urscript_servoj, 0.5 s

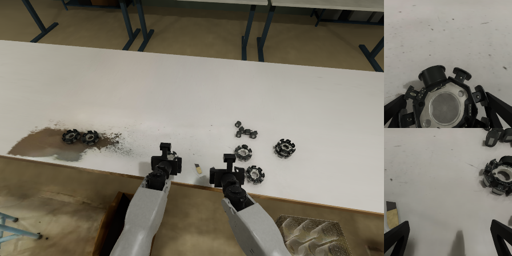R joints 11 -10 25 103 -23 -31 -32, 505 -73 85, 79 1 -62, 0 -100 -1, 89. L joints -7 10 -12 -94 14 34 -8, 569 169 56, 77 -8 -63, -10 -100 1, 84. Torso joints -110. Base. Head 0 53. Camera 158 58 836, 60 1 -80, 1 -100 -1
servoj([0.1990, -0.1718, 0.4434, 1.7922, -0.4068, -0.5489, -0.5527]) # right
rq_move(3) # right
servoj([-0.1304, 0.1679, -0.2077, -1.6443, 0.2358, 0.5852, -0.1439]) # left
rq_move(18) # left
set_torso([-0.110])
set_base([0.000, 0.000, 0.0000])
set_head([0.0000, 0.9170])

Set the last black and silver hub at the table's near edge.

rq_move(1) # right
servoj([-0.1501, 0.1406, -0.2320, -1.6463, 0.2187, 0.5681, -0.1724]) # left
rq_move(65) # left
